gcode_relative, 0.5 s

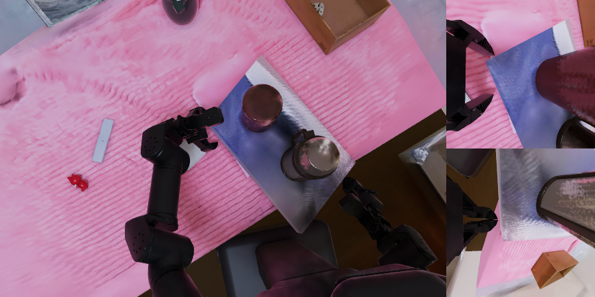R 232 -241 31, 64 -1 -77, 51 -74 44, 0. L 494 162 9, 5 -47 -88, -100 -9 -1, 94. Camera 282 170 1183, 12 -3 -99, -20 -98 0

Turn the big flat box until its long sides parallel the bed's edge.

T1 G91 G1 X6.9 Y9.0 Z-2.8 A0.0 B0.0 C0.1 S0.0
T2 G91 G1 X-5.4 Y-10.9 Z-1.5
